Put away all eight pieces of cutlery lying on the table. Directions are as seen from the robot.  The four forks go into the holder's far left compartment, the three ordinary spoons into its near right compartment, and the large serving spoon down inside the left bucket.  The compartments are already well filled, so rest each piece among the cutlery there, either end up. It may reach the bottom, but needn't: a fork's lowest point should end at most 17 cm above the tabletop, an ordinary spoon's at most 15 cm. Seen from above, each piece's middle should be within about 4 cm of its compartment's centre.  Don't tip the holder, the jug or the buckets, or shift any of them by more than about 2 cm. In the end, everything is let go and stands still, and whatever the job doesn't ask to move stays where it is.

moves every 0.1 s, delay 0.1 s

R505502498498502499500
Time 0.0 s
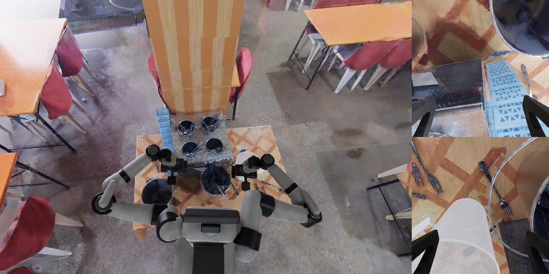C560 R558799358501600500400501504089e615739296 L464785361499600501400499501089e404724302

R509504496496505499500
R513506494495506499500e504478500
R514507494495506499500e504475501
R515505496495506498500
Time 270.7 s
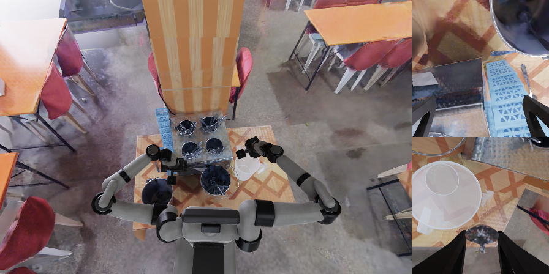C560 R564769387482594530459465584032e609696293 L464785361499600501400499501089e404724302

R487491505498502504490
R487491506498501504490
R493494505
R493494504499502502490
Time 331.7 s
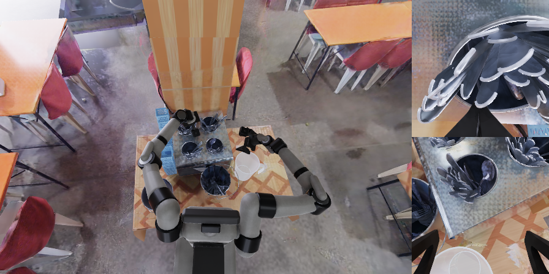C560 R551768398431569522526495597089e612712304 L478781438484592536409499460000e444719344

L479505496
L474504493
L483495494
L492486496e491498496
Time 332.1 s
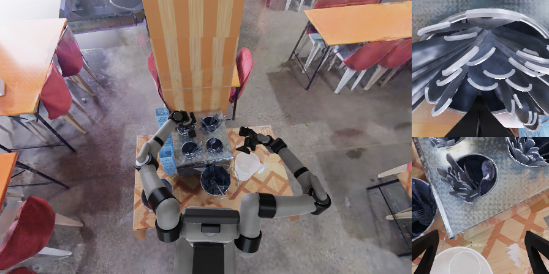C560 R551768398431569522526495597089e612712304 L473782437484592536408500460000e441719342

L499473497e493494497
L504464497
L503476497
L500488500
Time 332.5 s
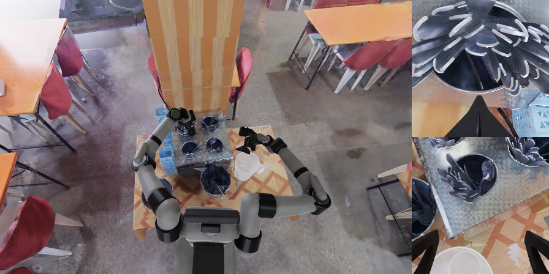C560 R551768398431569522526495597089e612712304 L473773436484592536408499460000e439717342

L497499499
L496502498
L497501498
L496501498
L497501498
L497502498
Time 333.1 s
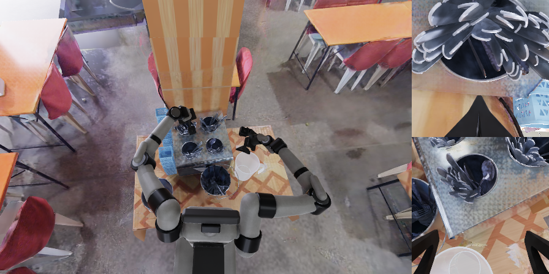C560 R551768398431569522526495597089e612712304 L473770437484592537408500460000e439716341

L497501499
L497501499
L498501499
L498501499
L498501499
L498501499
L498501499
L498501499
L498501499
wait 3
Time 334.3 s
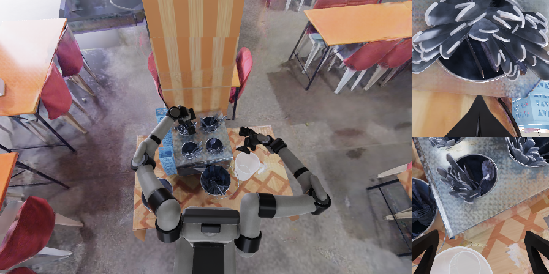C560 R551768398431569522526495597089e612712304 L473771436484592536408500460000e438716341

hold
L514497495500502500500
L528494490500504501500
L535491489500505501500
L536490490501505500500
L538489490501505500500
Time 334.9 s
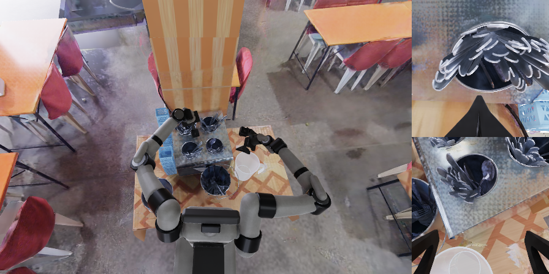C560 R551768398431569522526495597089e612712304 L480771432484592535407498464000e439716341

L538492489500506500500
L538494488500505499500
L539496487501505499500
L537497486501505499500
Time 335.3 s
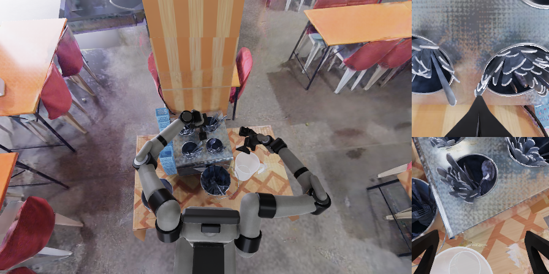C560 R551768398431569522526495597089e612712304 L493769427486592536405497470000e441715342

L537499486500505499500
L535502487500504499500
L533503488500504499500
L525501491500503499500e509494503
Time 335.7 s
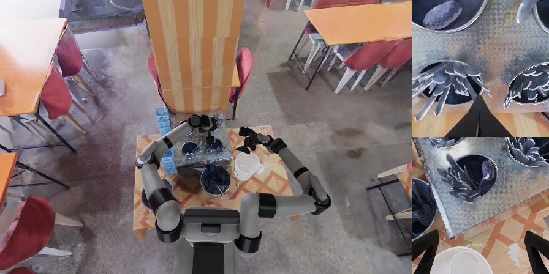C560 R551768398431569522526495597089e612712304 L505770421489593536403498476000e444716343

L517505496e508494502
L514507500
L513506501502500498500
L512506500
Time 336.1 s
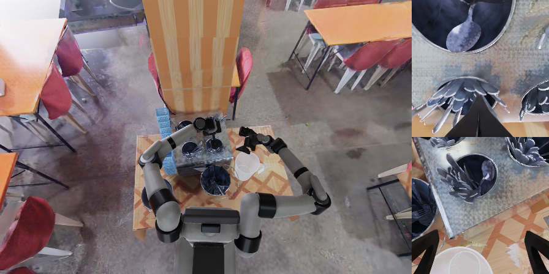C560 R551768398431569522526495597089e612712304 L511773418490593535403498478000e446716344

L509506501
L510504501
L510502501
L507503501e504496501
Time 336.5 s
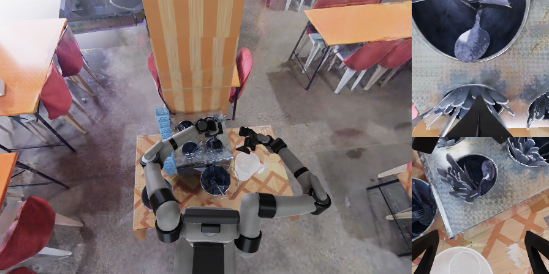C560 R551768398431569522526495597089e612712304 L513776418491593535402498478000e447717344

L506503502502501499500e504496501
L506501502
L508498502
L507498502
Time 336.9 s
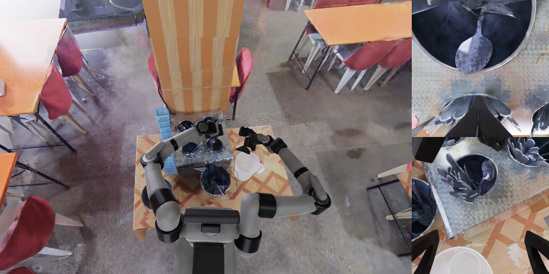C560 R551768398431569522526495597089e612712304 L513779417491593535402499479000e448717344

L507497503
L505497503
L504496503
L503496503
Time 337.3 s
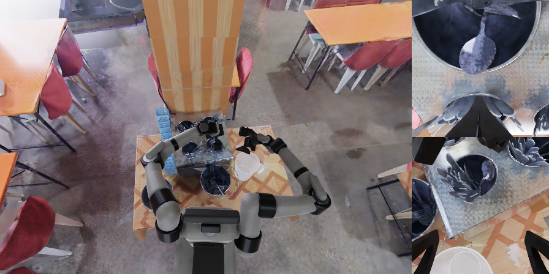C560 R551768398431569522526495597089e612712304 L514779417492593535402499479000e448717344

L504497503
L504497503
L504496503
L504496503
L504496503
L504497503
L504497503
L503498502
L502498502
L502497502
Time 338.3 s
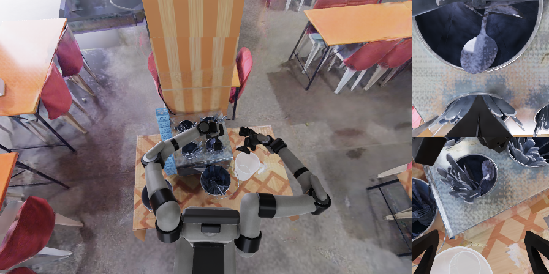C560 R551768398431569522526495597089e612712304 L515779417492593536402499479000e448717344

L502498501
L502499501
L502499501
L502499501
L502498501
L502498501
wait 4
L495503489
L489507479
L485517478
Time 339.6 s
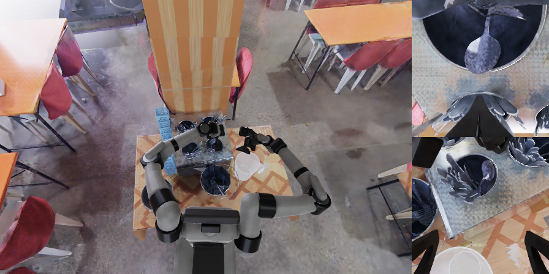C560 R551768398431569522526495597089e612712304 L516778415493592537402500480000e447717344

L483524487
L494520495
L506512499
L512505504
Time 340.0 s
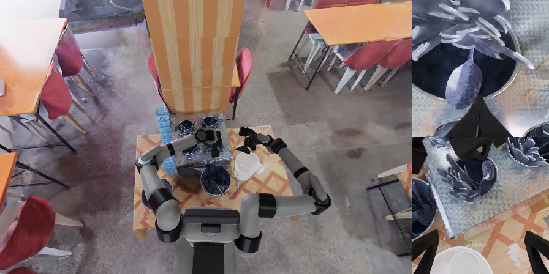C560 R551768398431569522526495597089e612712304 L512785410492593537402499479000e443719342

L515502504
L514503501
L512505499
L510506498
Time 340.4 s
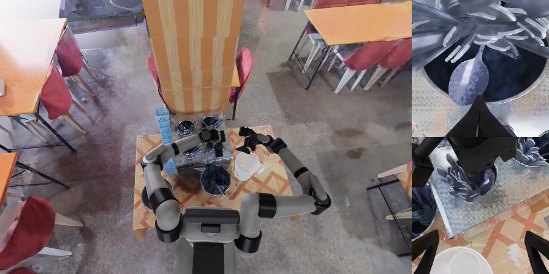C560 R551768398431569522526495597089e612712304 L518786411492592537402500480000e447720344

L511506497
L507496494
L502485492
L500487494
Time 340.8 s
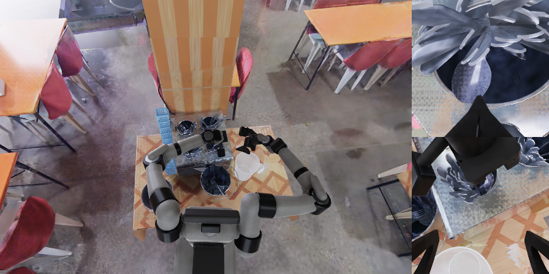C560 R551768398431569522526495597089e612712304 L521785411492592537402500480000e449721344

L496493499
L493501500
L493502499
L494502499
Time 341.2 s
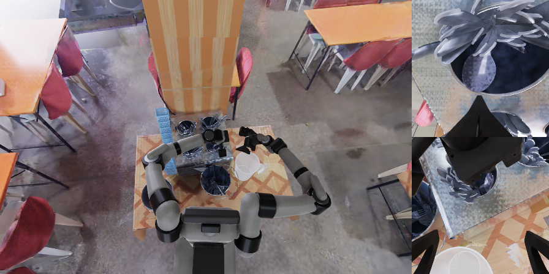C560 R551768398431569522526495597089e612712304 L522782410493592538402501481000e448719344

L495502499
L495503499
L496503498
L496502498
L496502498
L496502499
L495502499
L496502498
L496502498
L495484497498501500500
L494466495498503500500
L485451492500507501540
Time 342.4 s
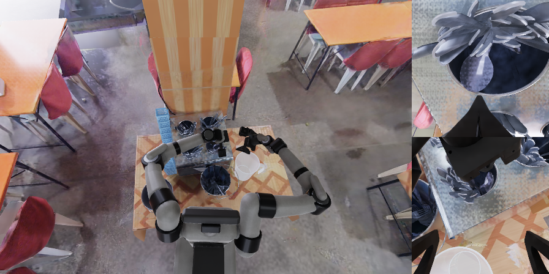C560 R551768398431569522526495597089e612712304 L521779409494593537402501481000e447717344

L478448487501511501540
L468465483500510502540
L463479484499508501540
L466487483499508500540
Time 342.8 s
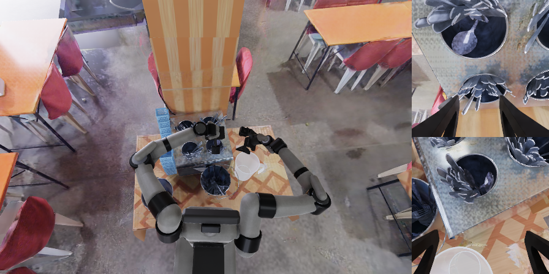C560 R551768398431569522526495597089e612712304 L514761404498592539400500495048e439707339

L473492486499505500535
L478494489499504500518
L481495489499505500507
L482497489499504500500
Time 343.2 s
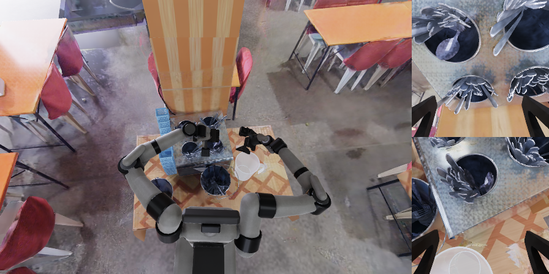C560 R551768398431569522526495597089e612712304 L505759400501592538400500504088e430703333

L484498492499502500500
L488498493499502500500
L490498494
L491498494499502500500
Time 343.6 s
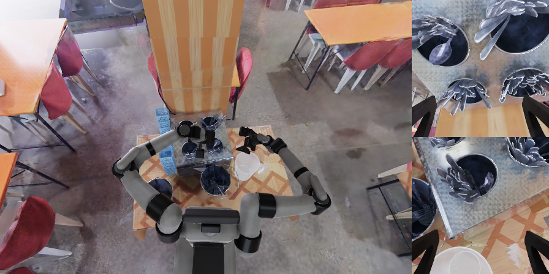C560 R551768398431569522526495597089e612712304 L500758397502593538400500507088e426702329

L492498495
L493498495499502500500
L494498495
L494499495
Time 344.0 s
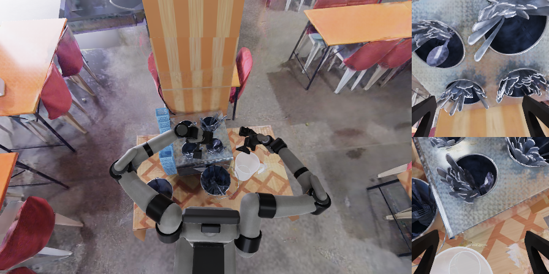C560 R551768398431569522526495597089e612712304 L497758396503593538400500509088e425701327

L494499496500501500500
L496499497
L497500497
L497500498
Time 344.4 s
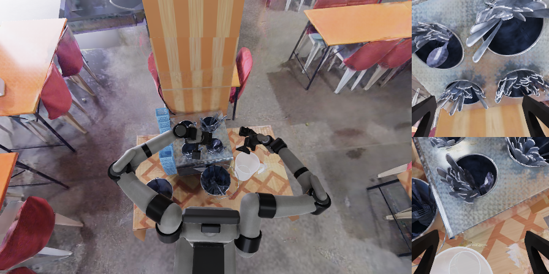C560 R551768398431569522526495597089e612712304 L496758395504593538400500510088e424700326

L497500498
L497500499
L498500499
L498500499
L498500499
L497500499
L498500499
L498500499
L498500499
L498500499
L498500499
L498500499
L498500499
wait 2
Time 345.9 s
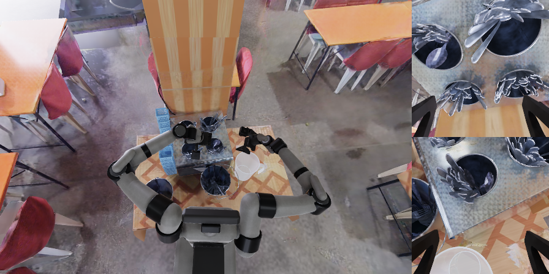C560 R551768398431569522526495597089e612712304 L496758395504593537400500510088e424700326

hold
hold
hold
hold
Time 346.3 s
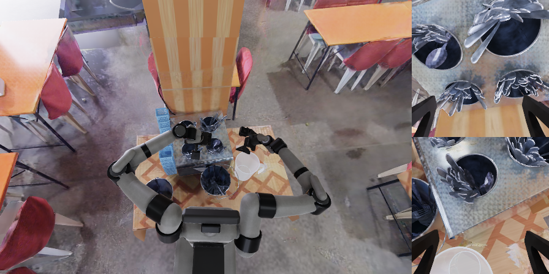C560 R551768398431569522526495597089e612712304 L496758395504593537400500510088e424700326

hold
hold
hold
hold
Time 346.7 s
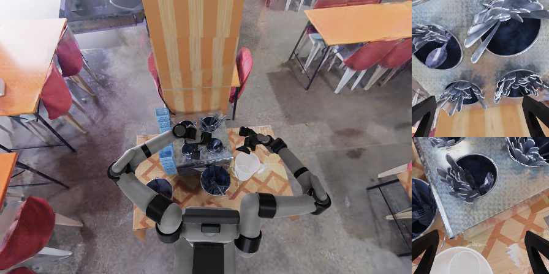C560 R551768398431569522526495597089e612712304 L496758395504593538400500510088e424700326

done
